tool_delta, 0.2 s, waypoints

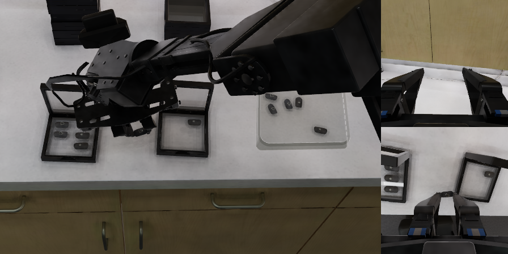R -28 647 423, 17 95 26, 95 -22 21, 20. L -367 214 219, -27 -10 96, 96 2 28, 65. Camera 701, 7 83 55, 100 -9 0

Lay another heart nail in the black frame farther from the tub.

R505440484502512513495 L500500500
